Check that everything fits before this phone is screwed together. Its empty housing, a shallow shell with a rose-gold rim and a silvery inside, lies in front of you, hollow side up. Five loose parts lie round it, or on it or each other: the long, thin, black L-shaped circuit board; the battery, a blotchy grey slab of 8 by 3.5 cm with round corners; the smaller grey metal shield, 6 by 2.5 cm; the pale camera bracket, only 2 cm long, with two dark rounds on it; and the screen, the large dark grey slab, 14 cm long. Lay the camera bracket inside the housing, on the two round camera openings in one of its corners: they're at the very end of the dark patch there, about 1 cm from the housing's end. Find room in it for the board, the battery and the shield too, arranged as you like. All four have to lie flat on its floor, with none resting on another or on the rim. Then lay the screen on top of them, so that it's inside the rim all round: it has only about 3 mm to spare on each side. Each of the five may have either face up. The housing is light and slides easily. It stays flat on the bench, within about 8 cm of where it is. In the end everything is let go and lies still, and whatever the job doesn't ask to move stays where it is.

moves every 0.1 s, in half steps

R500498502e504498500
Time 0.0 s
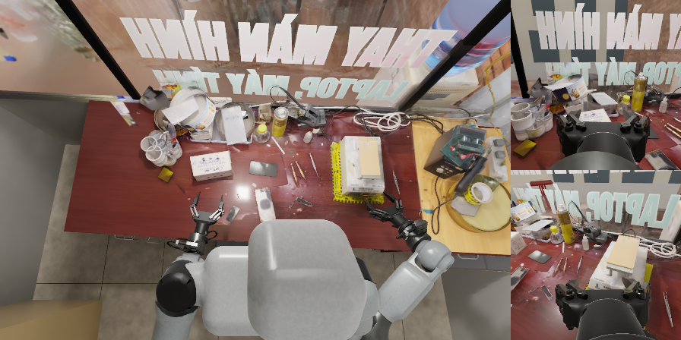C573 R617786307469559575593503537090e582763183 L454778310516525596599499484089e429729155

R503490510502498498500e516494499
R503480522502494494500e534486500
R502472532503492490500e552478501
R500464542503488488500e568468500
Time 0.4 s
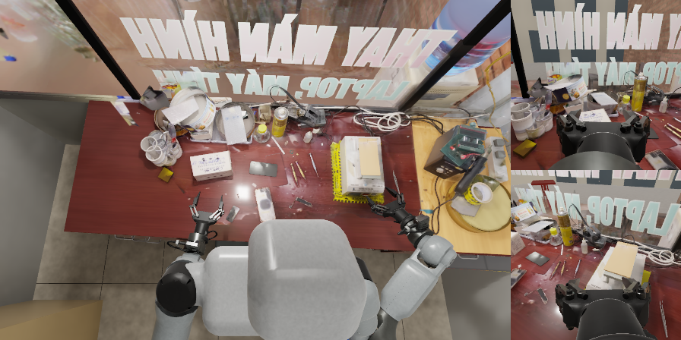C573 R617781312469558575592498540090e589760183 L454778310516525596599499484089e429729155

R493460550503484488500e582460505
R485456559503482488500e595450510
R476456564501482486500e601438516
R462460566501480486500e608426524
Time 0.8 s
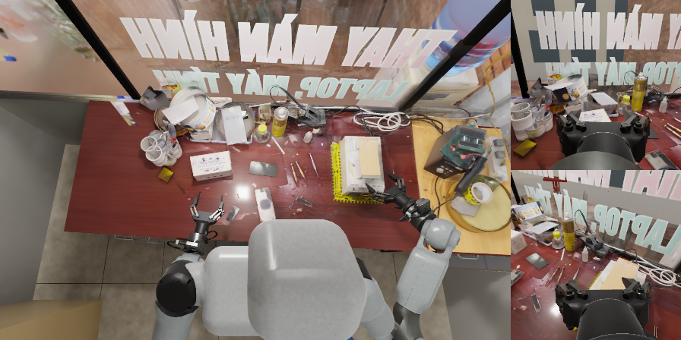C573 R614772324465558574586489549090e607749186 L454778310516525596599499484089e429729155

R444462567499476486500e612416536
R432474564495474486500e613406549
R419484561493472488500e610396564
R407500554489474489500e603388576
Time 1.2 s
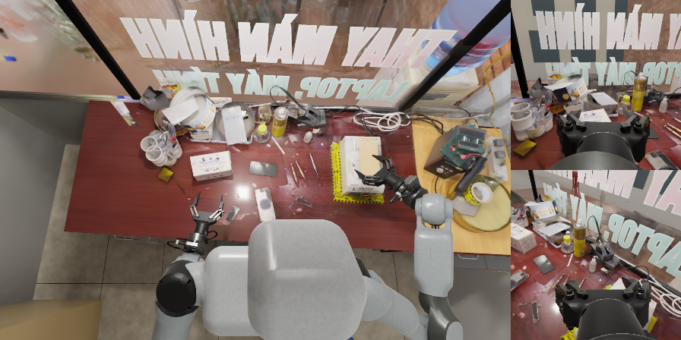C573 R601766337458562567577485562090e628731196 L454778310516525596599499484089e429729155

R400518544485474489500e591384591
R390534531483474489500e580382605
R389548519479476487500e565380618
R390566502475476485500e548382631
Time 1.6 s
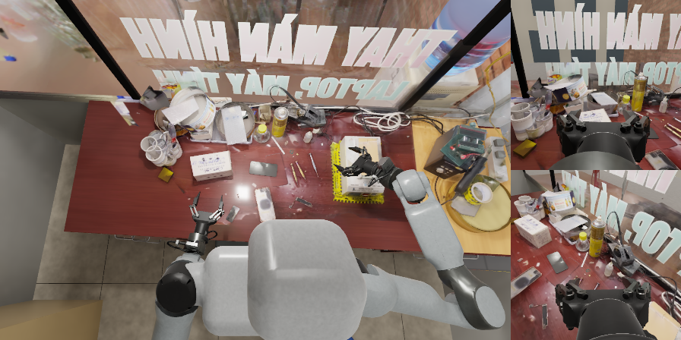C573 R580772344454571553566489574090e642709216 L454778310516525596599499484089e429729155

R395578488475478483500e530388640
R404590472473480482500e513394646
R411600455471482480500e495404651
R425604444471484478500e477414654
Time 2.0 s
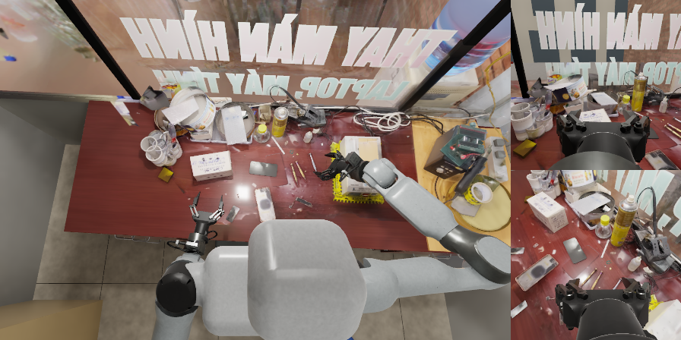C573 R563789339458584534558496581090e644690244 L454778310516525596599499484089e429729155

R442604431471484476500e461424651
R458600426472484474500e448436643
R473596423476486471500e438448636
R485590423478486471500e429460626
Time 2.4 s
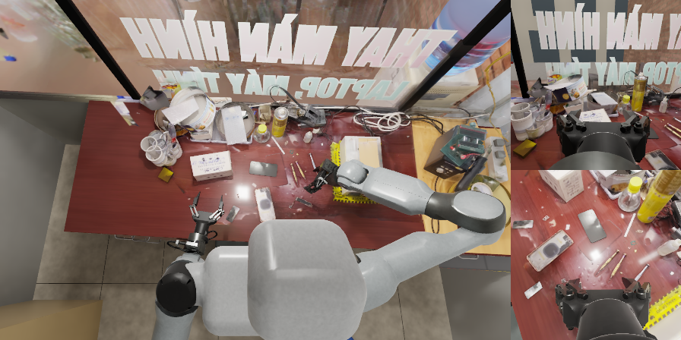C573 R556808327472594516552501586090e634678270 L454778310516525596599499484089e429729155

R495580420480486471500e425470615
R506570428482486471500e424478603
R512560433484488473500e425486589
R517550443489488477500e430492574
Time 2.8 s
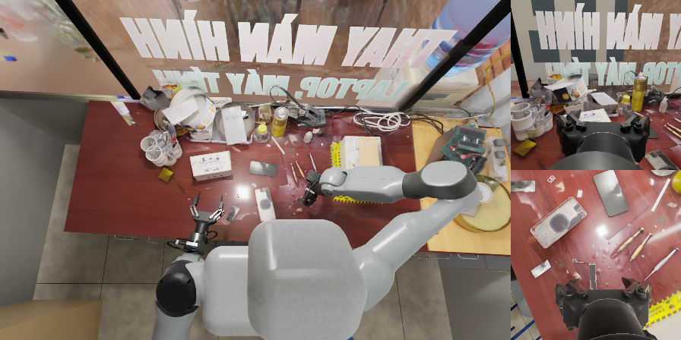C573 R557820314489599505546501589090e621674289 L454778310516525596599499484089e429729155

R517538453491490479500e439494560
R516528461493492482500e449498547
R510520471495492488500e462500532
R507512480496496492500e477500519
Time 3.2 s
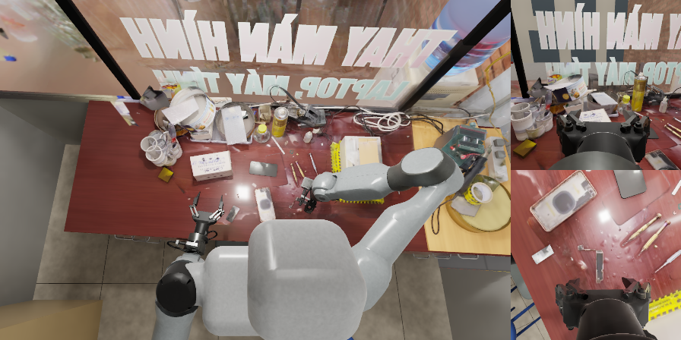C573 R560825308499600500542500591090e612673297 L454778310516525596599499484089e429729155

R503506490e488500509
hold
hold
hold
hold
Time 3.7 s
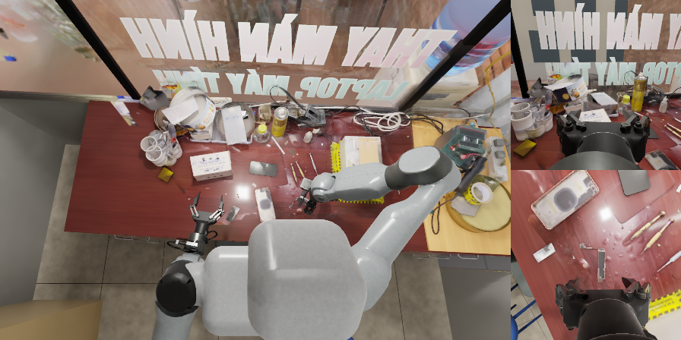C573 R560826307500600499542500591090e610674298 L454778310516525596599499484089e429729155

R490514507500500500460
R481528513500502500460
R473534516500502500460e440510544
R471534514500502500473e427504548
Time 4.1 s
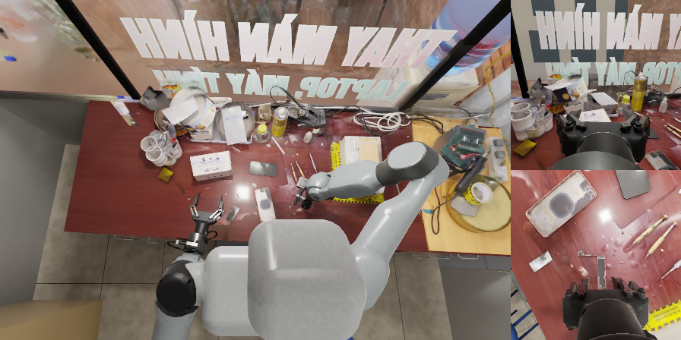C573 R556831309499600499544501590044e605676303 L454778310516525596599499484089e429729155

R485534513502498498485
R488536509500500498494
R494530500e459512522
R494522500e459502520
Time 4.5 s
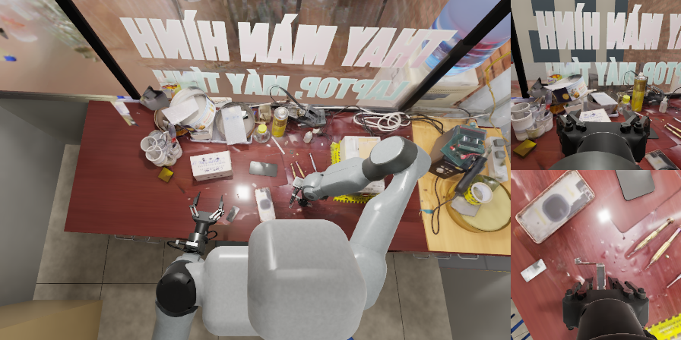C573 R554837311500600500545500589034e596679308 L454778310516525596599499484089e429729155

R504514498500496498495
R502510498500498500495
R500506498500500500482
R500506500500500500484e488498505
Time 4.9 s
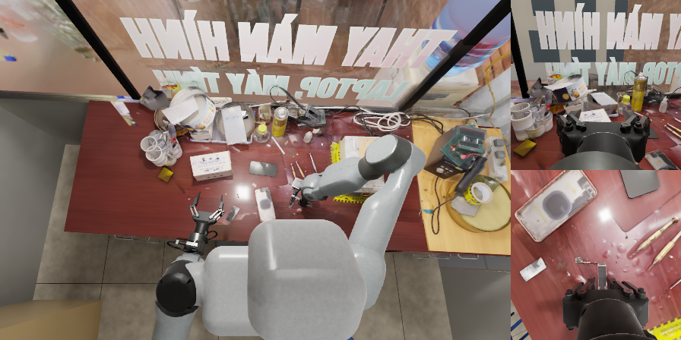C573 R554838310500600499544501590021e594679310 L454778310516525596599499484089e429729155

R502504504500500500489e488498505
R505504510
R506500506
R504498500
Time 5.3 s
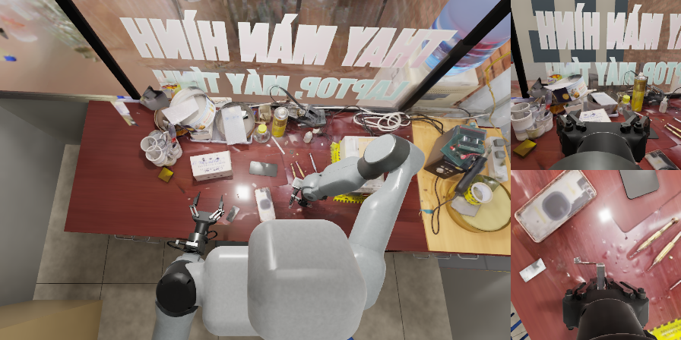C573 R554838310500600499544501590018e593679310 L454778310516525596599499484089e429729155

R504492500502500500506
R504488500
R502480500e488474501
R500474502e482466499
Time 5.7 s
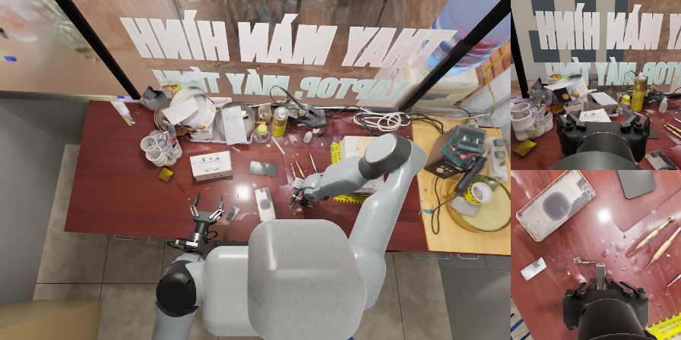C573 R554836310500600500545500590017e592676310 L454778310516525596599499484089e429729155

R480472503500512498500
R458474502500526500500
R432484504500528502500
R422494505500528502500
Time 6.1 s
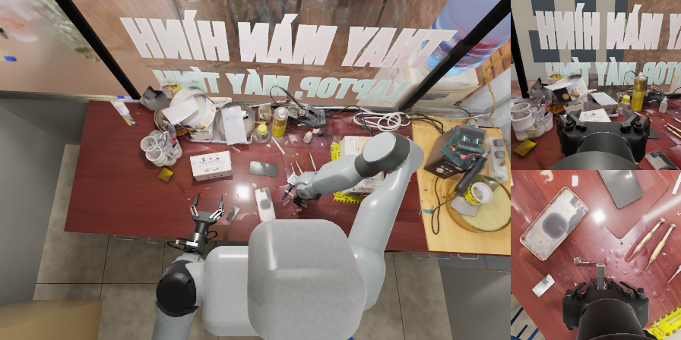C573 R546832311501600500560500580017e589675311 L454778310516525596599499484089e429729155

R438500504500518502500e461512516
R438500502500520502500e463514516
R432500504500528500500
R446500503500518502500
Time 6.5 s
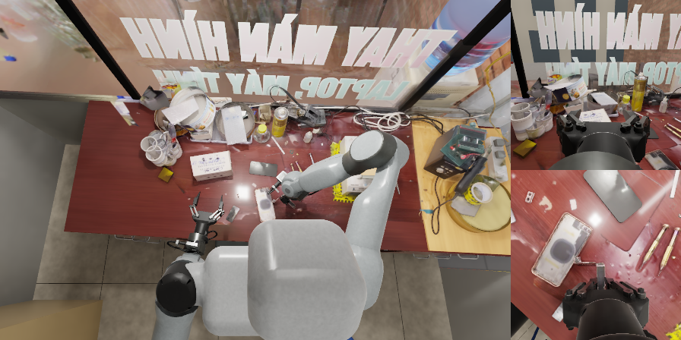C573 R534832311500600500573500568017e583679314 L454778310516525596599499484089e429729155

R450500503500518502500
R446500503500528500500
R434500504500530502500e492542508
R442500501500528502500e504548504
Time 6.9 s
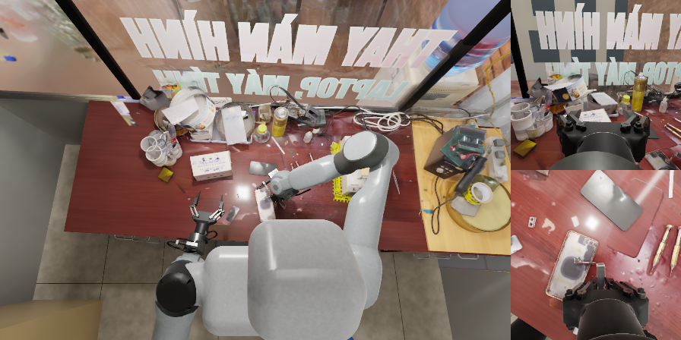C573 R525832312501600500585499553017e580684315 L454778310516525596599499484089e429729155

R462500498498520502500
R470500500500518502500
R472500504500522500500e516540497
R470500500500520500500e522550497
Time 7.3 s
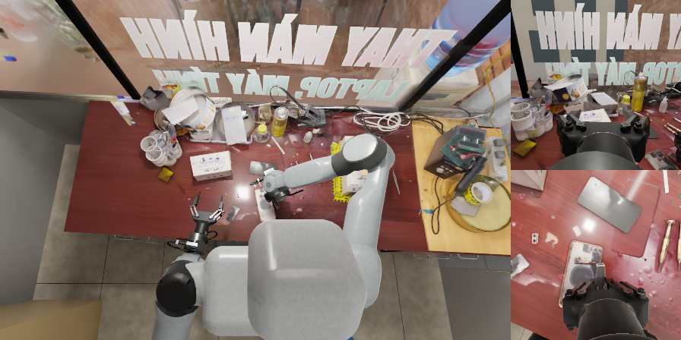C573 R519832313501600500592499540017e581690315 L454778310516525596599499484089e429729155

R478502497498514502500
R486500497498512502500
R488500503500516502500e524536493
R486500503500516502500e527546490
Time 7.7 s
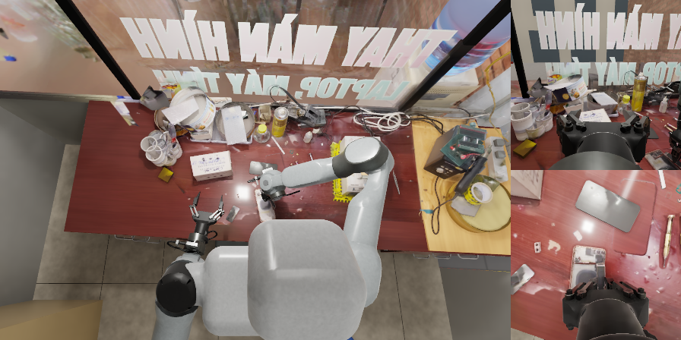C573 R516832313501600500595499531017e584696315 L454778310516525596599499484089e429729155

R486502499498516502500
R490500499500512500500
R490498501500520500500e519540489
R486498499500528502500e527554484
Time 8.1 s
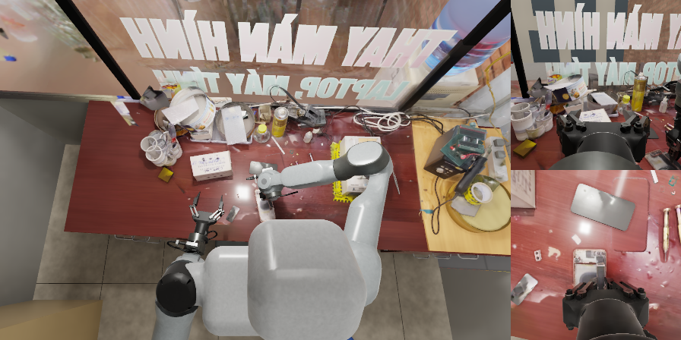C573 R514832313501600500598499518017e586703313 L454778310516525596599499484089e429729155

R490502497498520504500
R496502496498506502500
R500500502
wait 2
R500506504
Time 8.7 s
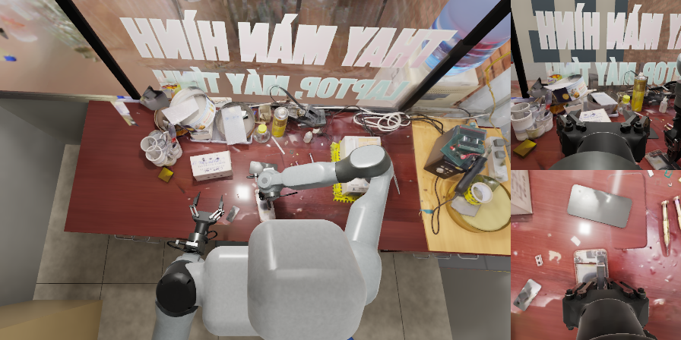C573 R513833313500600500599500512017e589707312 L454778310516525596599499484089e429729155

R498514506
R498518504e509538489
R498518498e513544485
R500516494
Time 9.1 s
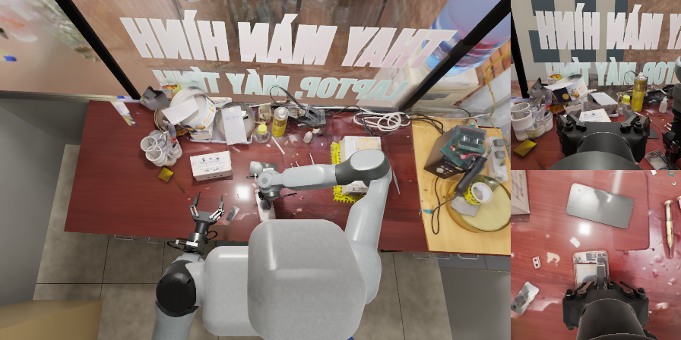C573 R513836313500600500599500513017e590712310 L454778310516525596599499484089e429729155

R500512498
R500508502
R498506500e511530487
R498504500500500500514e511530487
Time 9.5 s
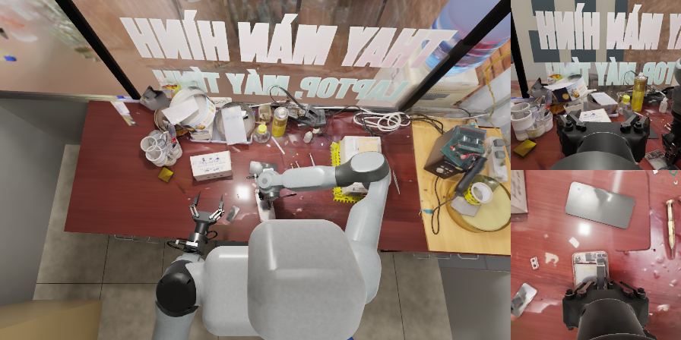C573 R513837313500600500599500513019e591715309 L454778310516525596599499484089e429729155

R498504496498502500506
hold
hold
hold
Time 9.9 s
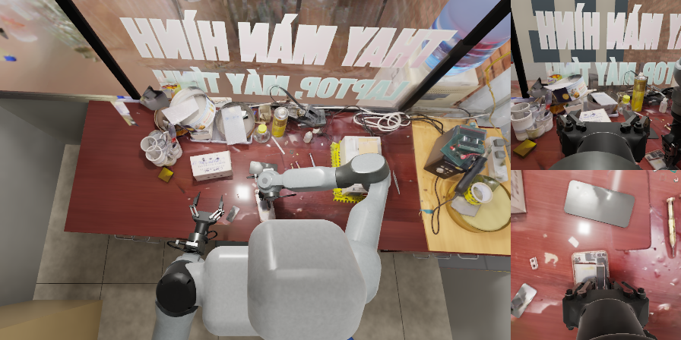C573 R513837313500600499599500512024e591717309 L454778310516525596599499484089e429729155

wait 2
R500494500
R500488500
R500478502
R500472504e518506491
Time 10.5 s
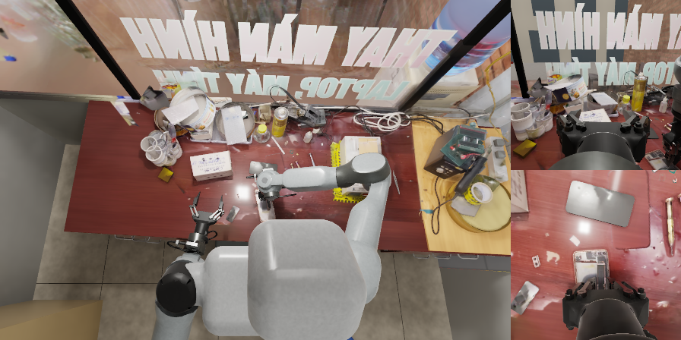C573 R513835313500600499599500512024e593716308 L454778310516525596599499484089e429729155

R524468505502500500540e541502480
R546468497500500502540
R568470496500502500540
R574470504502502500535
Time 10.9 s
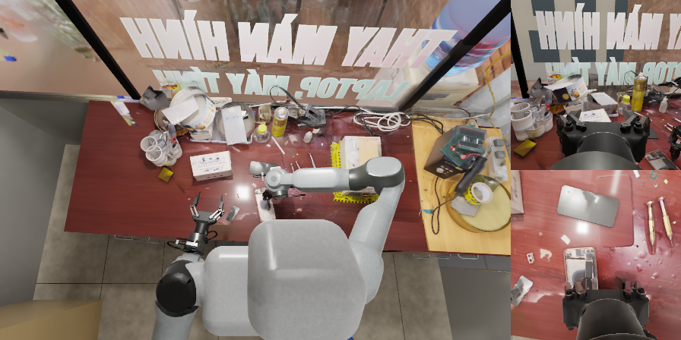C573 R522829312500600499599500513071e602714304 L454778310516525596599499484089e429729155

R570474504502502500523
R572476502500502500512
R572474502e567480452
R570476502e565482450
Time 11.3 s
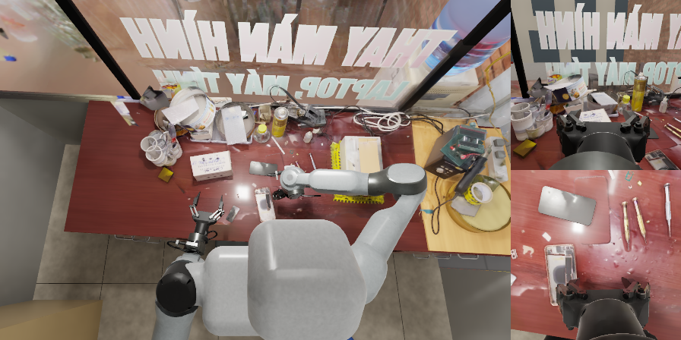C573 R535824312500600499599500513088e614709296 L454778310516525596599499484089e429729155

R570482502
R574486500
R570490500
R570494500
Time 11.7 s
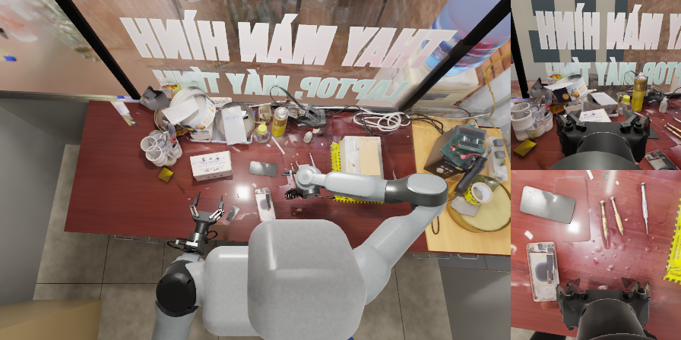C573 R548822312500600499599500513088e625706286 L454778310516525596599499484089e429729155

R574496500
R570498500
R570498498
R574498498e535466450
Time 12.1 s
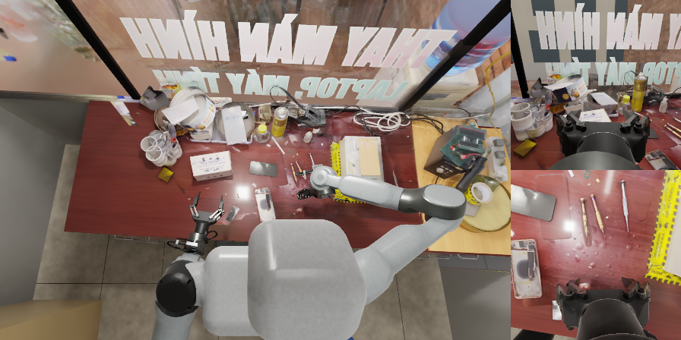C573 R562822311500600499599500513088e632702277 L454778310516525596599499484089e429729155

R570498498e529466456
R572496502
R570498502
R568500500
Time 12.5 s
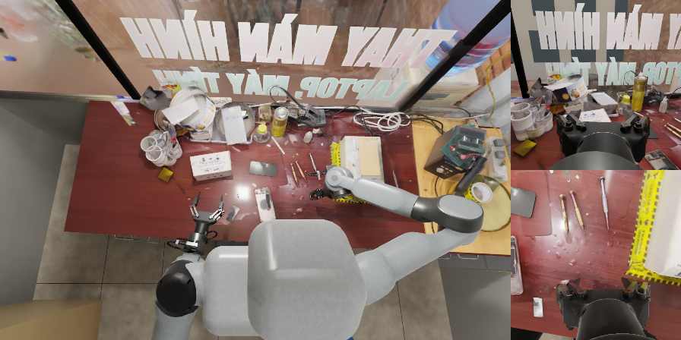C573 R575822311500600499599500514088e637698268 L454778310516525596599499484089e429729155

R542500500
R534498500e507478484
R532498500e507474486
R536496506
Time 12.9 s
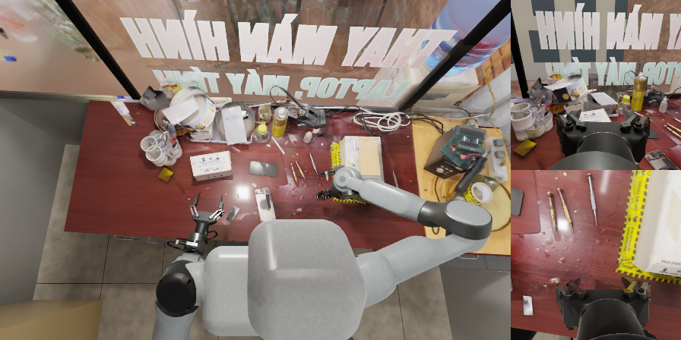C573 R581822310500600499599500513088e639695263 L454778310516525596599499484089e429729155

R528498504
R522500503
R520500501
R516498501e502480496
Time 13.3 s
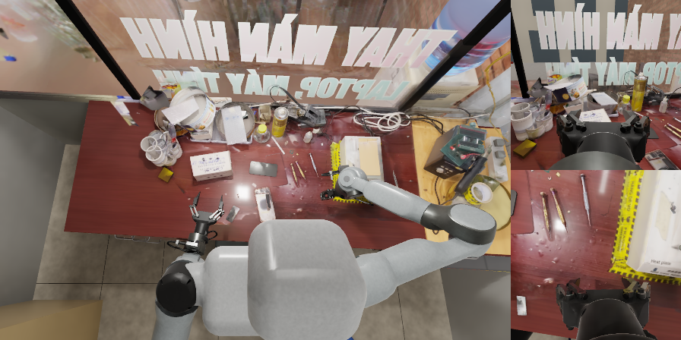C573 R585822310500600499599500513088e640694261 L454778310516525596599499484089e429729155

R514498501e500476500
R514496505
R512498505
R512500501
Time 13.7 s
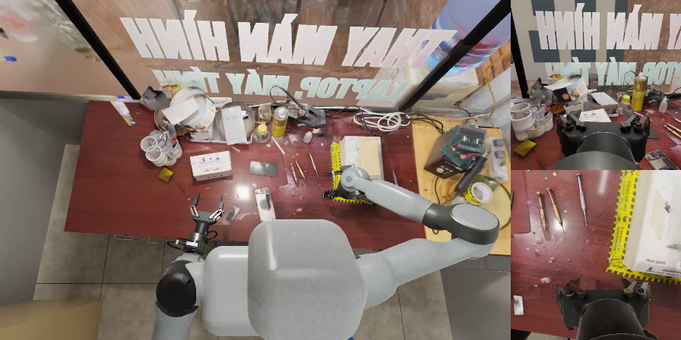C573 R587821311500600499599500513088e640692261 L454778310516525596599499484089e429729155

R508500502e500486500
R504500502e498486504
R502498504
hold
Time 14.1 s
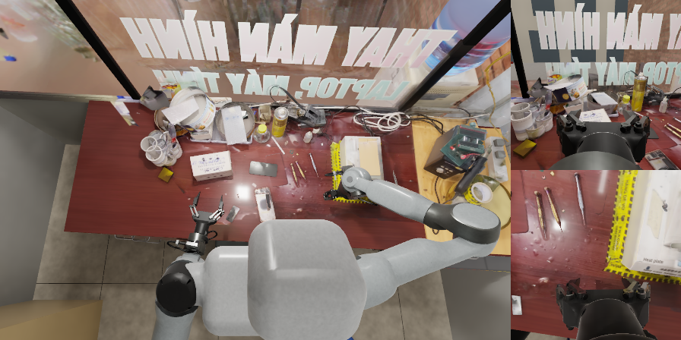C573 R588822310500600499599500512088e640691261 L454778310516525596599499484089e429729155

hold
L498502500e498500500
L494504498e488496503
L488508497498500500500e476492503
L482514493496500500500e464486506
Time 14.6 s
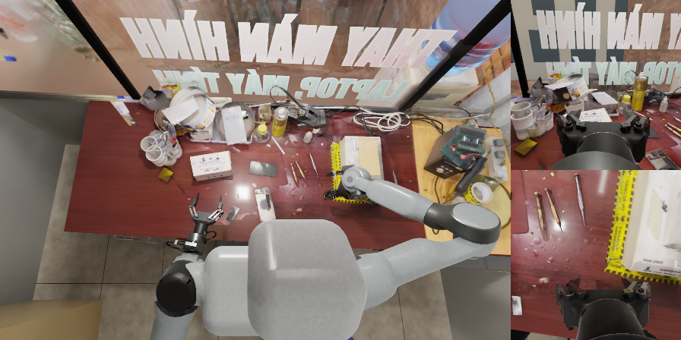C573 R588822311500600499599500512088e640690261 L452779310516525596599499484089e426728156

L476518493494500500500e452482509
L469522492492500500500e441478513
L464524494492502500500e431474520
L458526494492502500500e423468527
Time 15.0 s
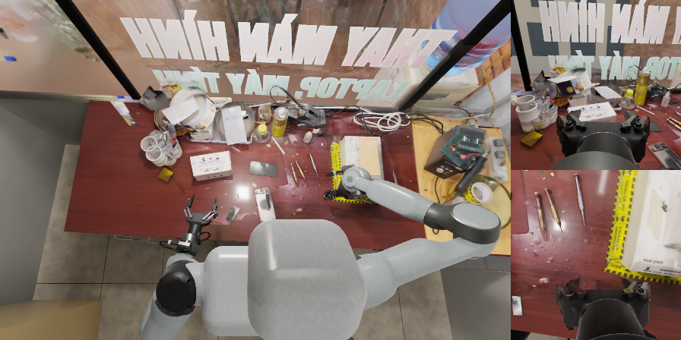C573 R588821311500600499599500512088e640690261 L446783308516530594599497484089e413723160

L450528497490500501500e418464533
L446528501490498501500e412460543
L444526507490498503500e409458553
L443528513488500503500e408456564
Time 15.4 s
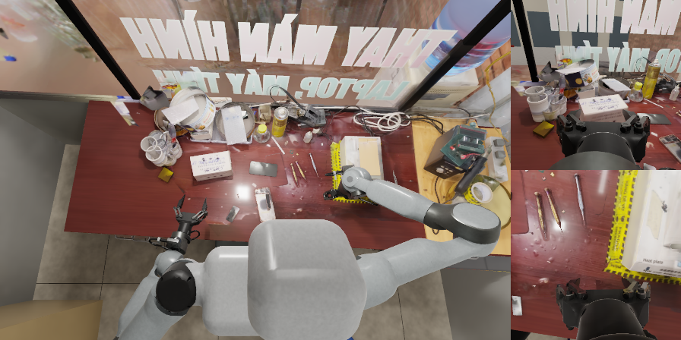C573 R588821311500600499599500512088e640690261 L435788309515536592599495485089e395715169

L441526521488500503500e408452575
L442524529488498503500e411452589
L446522535488496503500e416450601
L451520545488496503500e422452613
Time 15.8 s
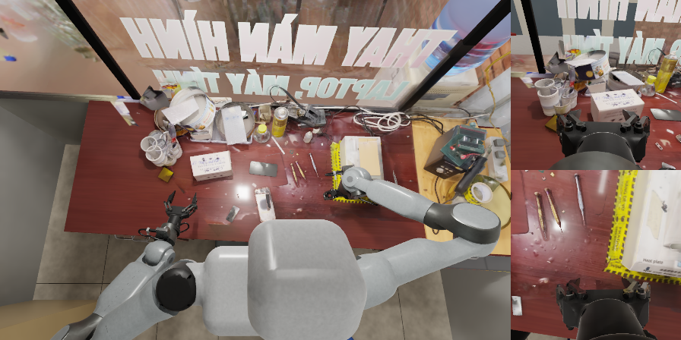C573 R588821311500600499599500512088e640690261 L424792316513544589599495489089e377706189

L461522552486496501500e431454624
L470522562488496501500e442460636
L484522567488496501500e454464645
L496526570486496501500e467470652
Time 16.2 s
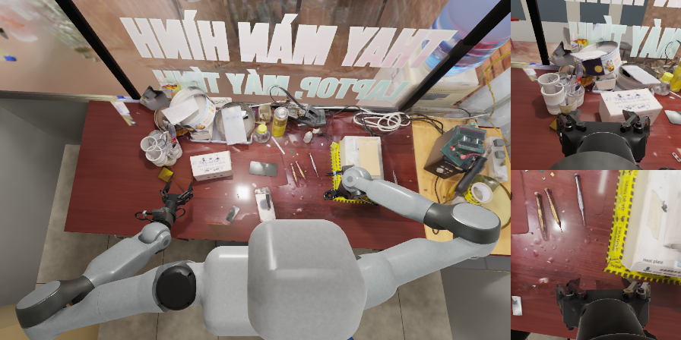C573 R588821311500600499599500512088e640690261 L419797329509553584600493493089e366698217

L514526571486496501500e483476657
L532530570486494501500e497484660
L554536565484494499500e514494663
L570538558484496497500e529498661
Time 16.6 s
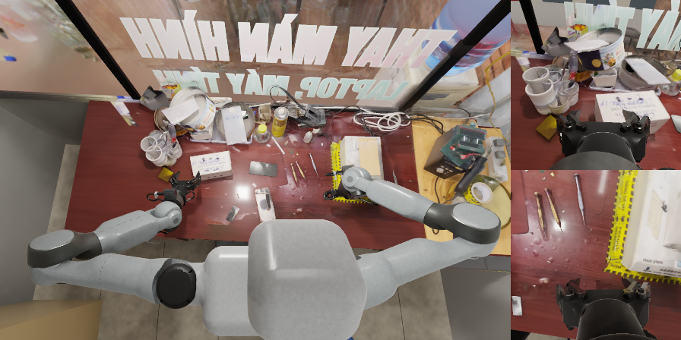C573 R588821311500600499599500512088e640690261 L427804342506563578600492499089e367696250

L583540551484494497500e545506656
L600546536480494497500e559516651
L617548521478496495500e572524640
L628550505478496495500e584528631
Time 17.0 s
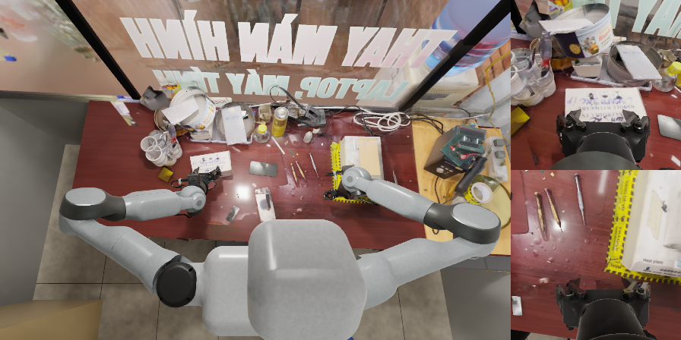C573 R588821311500600499599500512088e640690261 L447813349503573569599489507090e377698277

L637552482476496495500e595534621
L655568443468500494500e607542610
L500500500500500500500
L500500500500500500500
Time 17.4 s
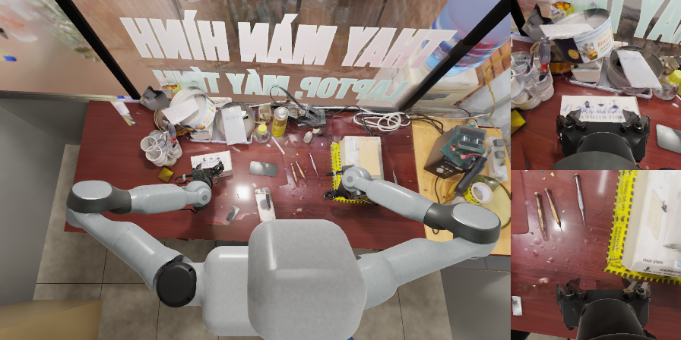C573 R588821311500600499599500512088e640690261 L449810353501572570599489509090e380698282

L528494504
L496494504
hold
hold
hold
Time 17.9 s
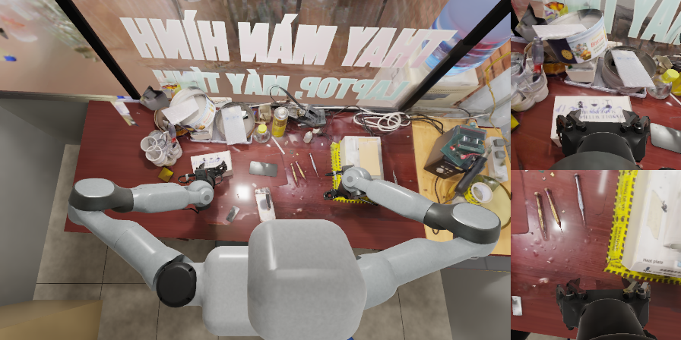C573 R588821311500600499599500512088e640690261 L451810353502572570599489508090e381698284

R479500487500500500460
R460500472500500500460
R441500455498498500460
R437502450498498500480
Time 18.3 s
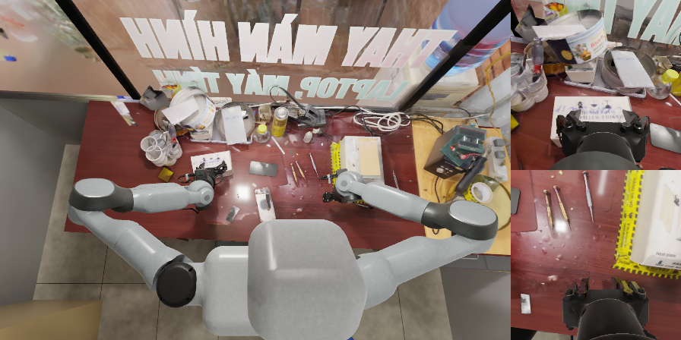C573 R581821307500600501599499511043e639690264 L451810353502571570599489508090e381698284

R441502453498498502491e482486539
R441502453e479484545
R441498457
R444498459
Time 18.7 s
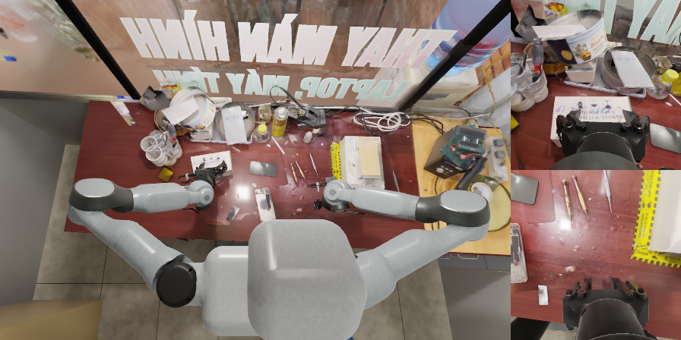C573 R570821299500600501599500510038e635689272 L451810353502571570599489508090e381698284

R443500453
R437500454
R441500455
R443508455
